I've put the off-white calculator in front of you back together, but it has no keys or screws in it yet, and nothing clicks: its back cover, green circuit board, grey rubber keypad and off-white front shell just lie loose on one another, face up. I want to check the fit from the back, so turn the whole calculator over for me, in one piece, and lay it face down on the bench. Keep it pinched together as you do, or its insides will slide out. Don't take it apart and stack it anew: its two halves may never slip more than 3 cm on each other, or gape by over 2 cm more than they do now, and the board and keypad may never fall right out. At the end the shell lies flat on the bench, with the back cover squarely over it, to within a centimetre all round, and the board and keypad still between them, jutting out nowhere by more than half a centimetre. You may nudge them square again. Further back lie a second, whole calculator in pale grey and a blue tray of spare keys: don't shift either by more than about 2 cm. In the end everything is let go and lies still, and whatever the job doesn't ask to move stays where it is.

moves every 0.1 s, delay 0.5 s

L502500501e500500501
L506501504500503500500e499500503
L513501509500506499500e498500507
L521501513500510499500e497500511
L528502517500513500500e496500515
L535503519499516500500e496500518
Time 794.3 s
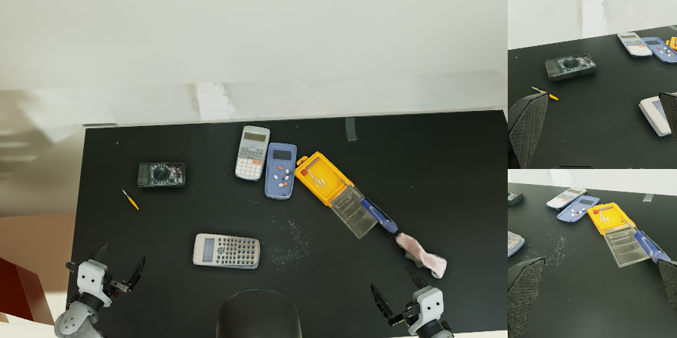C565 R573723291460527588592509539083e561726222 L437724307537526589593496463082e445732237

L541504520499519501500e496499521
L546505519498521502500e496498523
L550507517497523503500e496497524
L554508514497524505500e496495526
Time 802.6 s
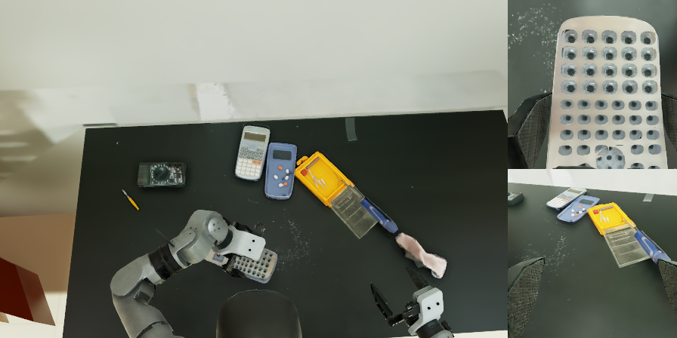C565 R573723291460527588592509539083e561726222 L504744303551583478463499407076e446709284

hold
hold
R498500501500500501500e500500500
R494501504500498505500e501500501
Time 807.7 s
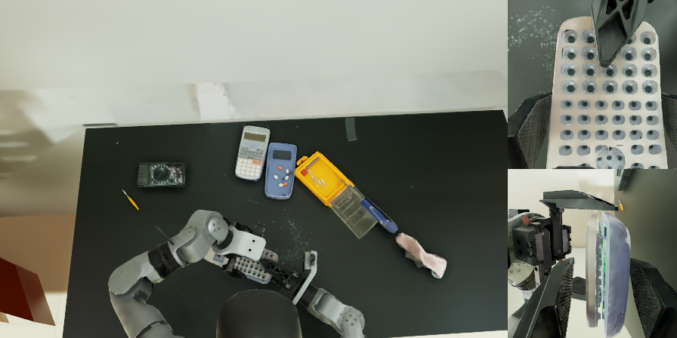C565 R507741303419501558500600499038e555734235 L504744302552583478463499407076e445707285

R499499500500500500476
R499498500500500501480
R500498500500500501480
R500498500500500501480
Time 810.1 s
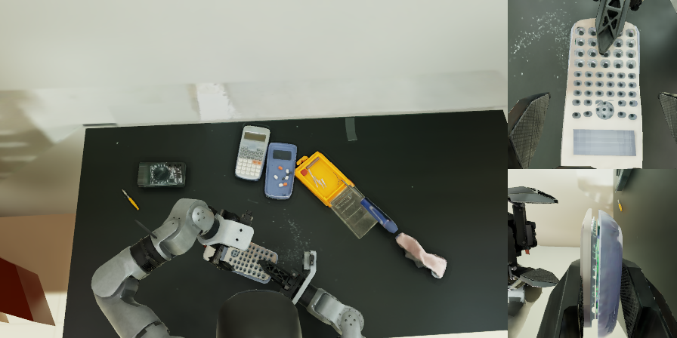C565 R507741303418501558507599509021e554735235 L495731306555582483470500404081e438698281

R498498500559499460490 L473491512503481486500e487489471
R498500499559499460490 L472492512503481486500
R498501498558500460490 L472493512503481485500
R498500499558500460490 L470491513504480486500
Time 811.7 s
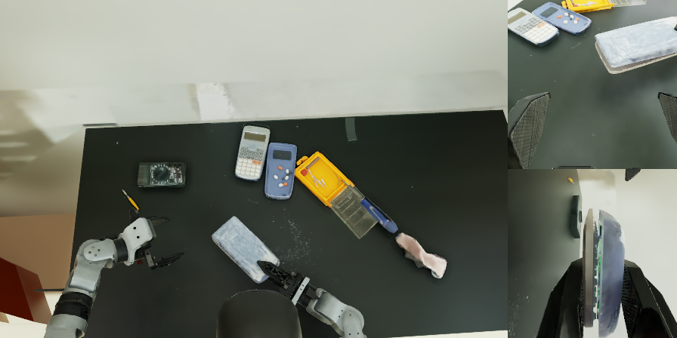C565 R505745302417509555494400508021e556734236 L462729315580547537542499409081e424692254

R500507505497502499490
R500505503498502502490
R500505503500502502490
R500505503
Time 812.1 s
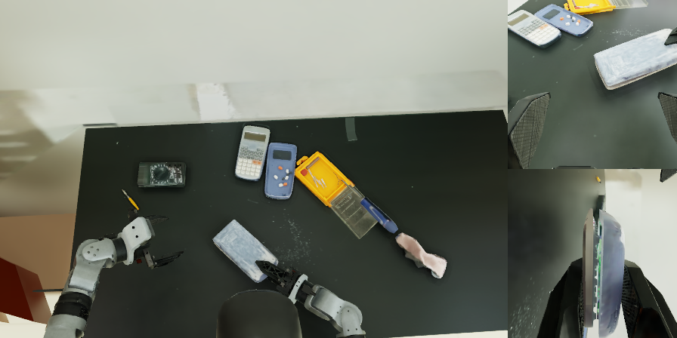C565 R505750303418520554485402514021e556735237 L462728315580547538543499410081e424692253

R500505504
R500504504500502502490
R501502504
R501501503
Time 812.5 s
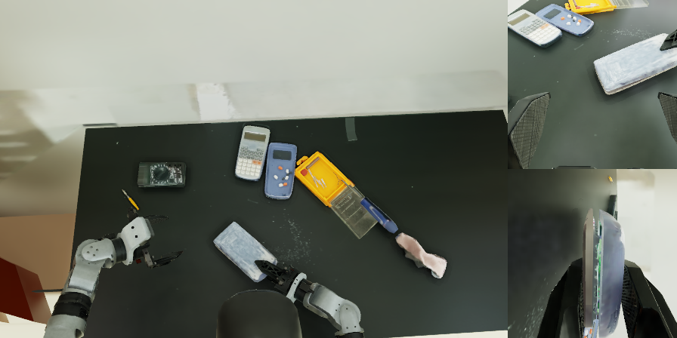C565 R505753303419525553482403518021e556735239 L462728315580547538544499410081e424692253

R501501503
R501500503
R501500503
R501500502
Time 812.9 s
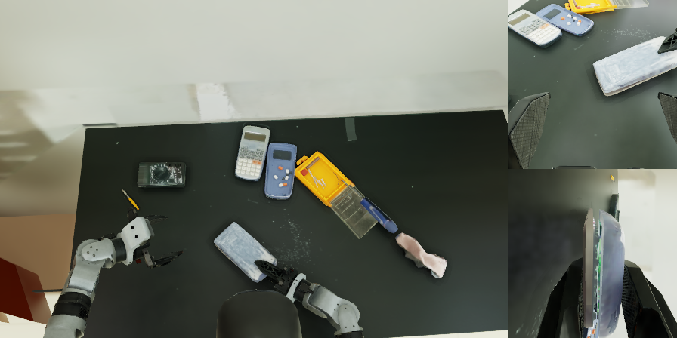C565 R505754304419524553483403518021e556735239 L462728315580547538544499410081e424692253

hold
hold
hold
R501500500500501500521
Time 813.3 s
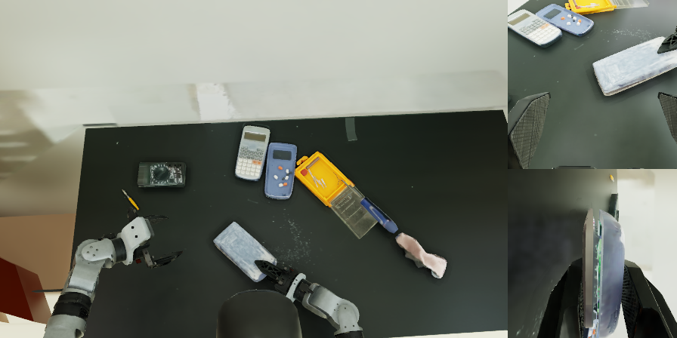C565 R505754304419524553484403518021e556735239 L462728315580547538544499410081e424692253

R500500500500500500521
R500500500500500500517
hold
hold
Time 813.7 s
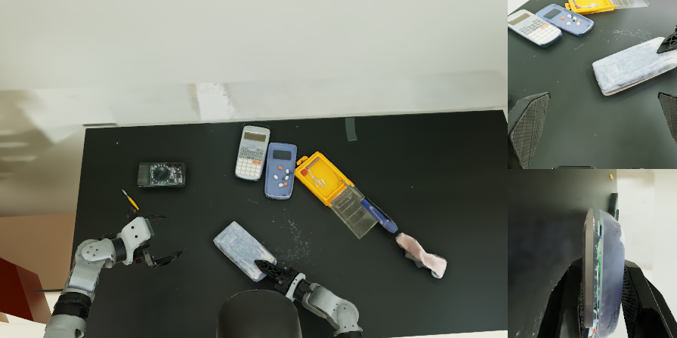C565 R505754304419523554484403518021e555735239 L462728315580547538544499410081e424692253

hold
hold
R499502501495500495511
R498504502489500490511
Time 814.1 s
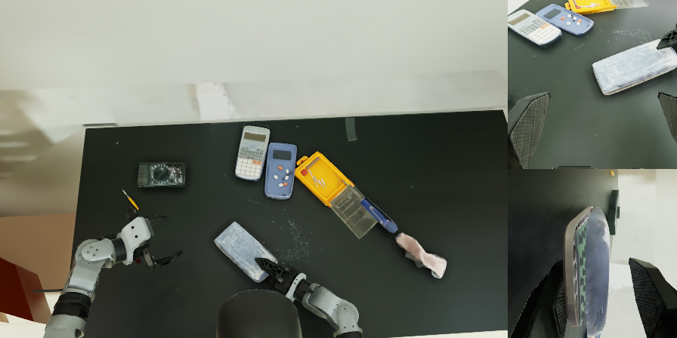C565 R505755305420524555484403519040e555735239 L462728315580547538544499410081e424692253

R498502502486500488515
R498501500486500489509
R500501497485500489510
R501501496485500488506
R504499493490500492500
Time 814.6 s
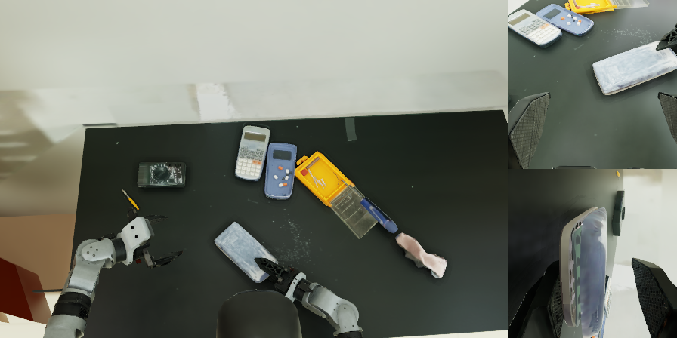C565 R505756304421530553479405522047e555735239 L462728315580547538544499410081e424692253

R506499490495500497500
R507499489
R508499491
R508498491
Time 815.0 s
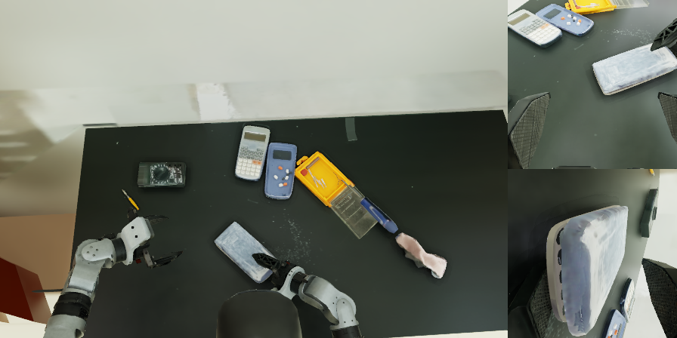C565 R506757305428553546463416540063e555736242 L462728315580547538544499410081e424692253

R508498491
R509497490
R510497489
R512489488
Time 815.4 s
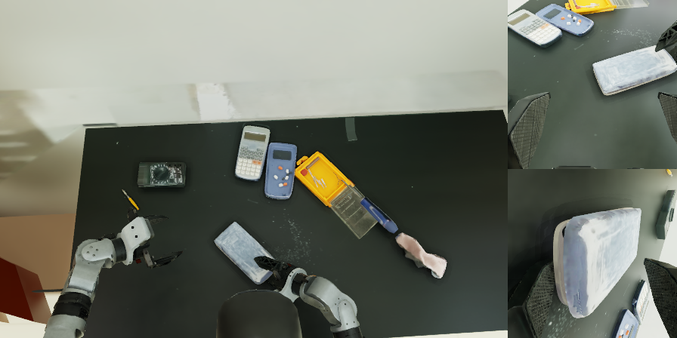C565 R508757301430557543461419544063e556735240 L462728315580547538544499410081e424692253

R513482488
R514472492505500505500
R515466497509501509500
R517459501513501512500
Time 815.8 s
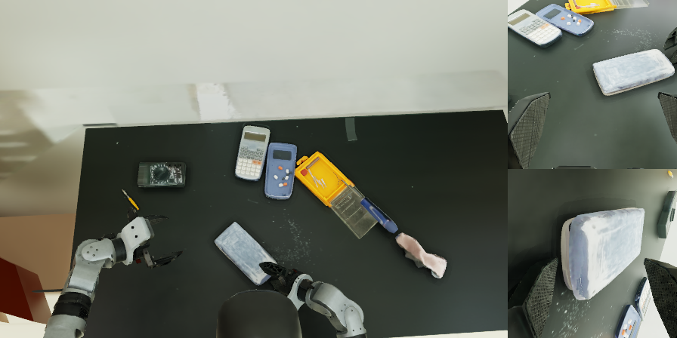C565 R511757298430557543461419544063e558734237 L462728315580547538544499410081e424692253

R518454503515501514500
R513468502510500510500
R507484501505500505500
R503496500
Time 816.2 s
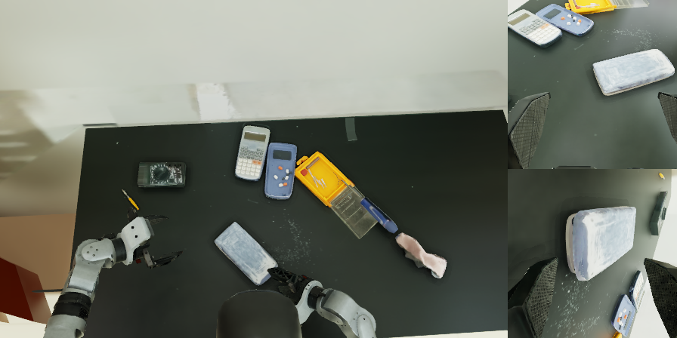C565 R516750294428552545464416540063e562730232 L462728315580547538544499410081e424692253

R502499500
R502500500
R502500500
R502500500
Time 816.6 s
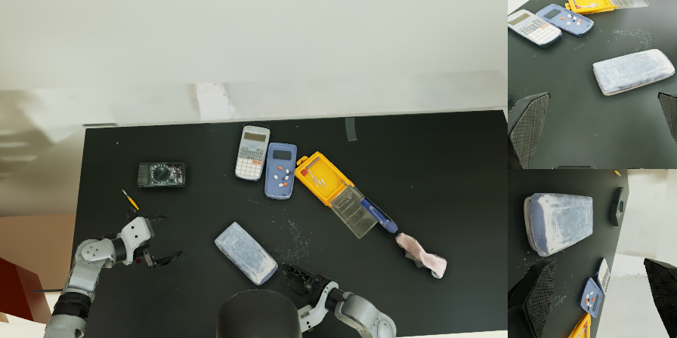C565 R520739295423538551474408529063e566727230 L462728315580547538544499410081e424692253

hold
hold
hold
hold
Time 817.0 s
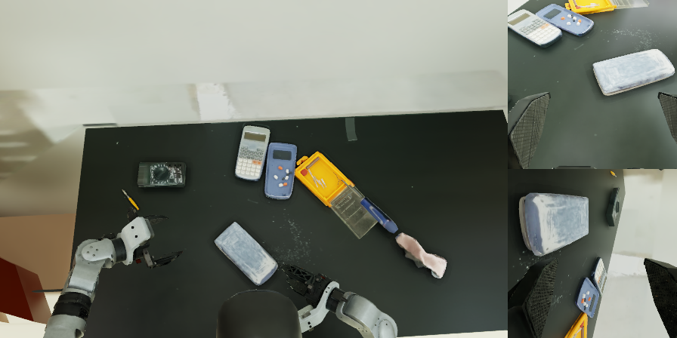C565 R521738295422537551475407528063e566727230 L462728315580547538544499410081e424692253

hold
hold
hold
hold
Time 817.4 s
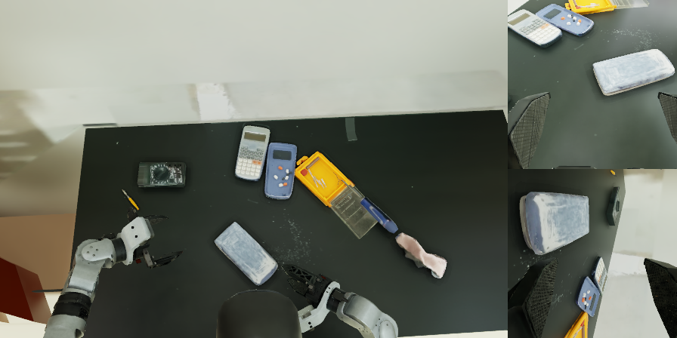C565 R521738295423537551475407528063e566727230 L462728315580547538544499410081e424692253

hold
hold
hold
hold
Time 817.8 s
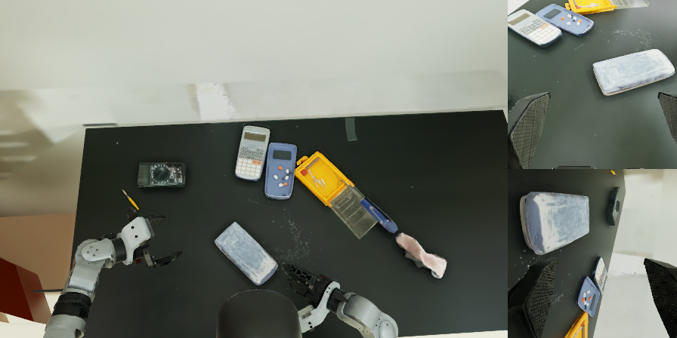C565 R521738295423537551475407528063e566727230 L462728315580547538544499410081e424692253

hold
hold
hold
hold
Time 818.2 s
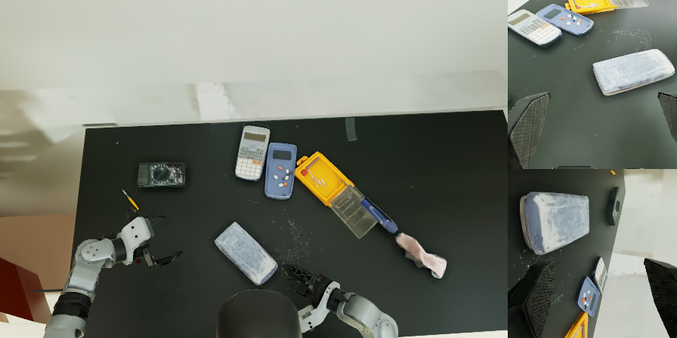C565 R521738295423537551475407528063e566727230 L462728315580547538544499410081e424692253

done
